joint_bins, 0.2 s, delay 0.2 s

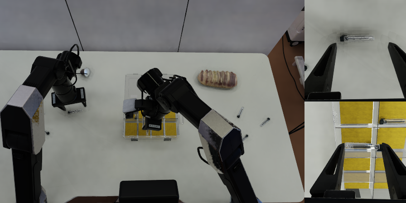R joints 41 133 -128 69 16 -46, 312 2 76, 1 37 -93, 100 -1 1, 49. L joints -12 129 -116 74 1 -24, 381 253 41, 0 -1 -100, 20 -98 1, 69. Camera 11 8 850, 43 -4 -90, -1 -100 4

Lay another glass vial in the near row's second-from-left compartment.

128 128 128 128 128 128 101 128 128 127 128 128 128 185
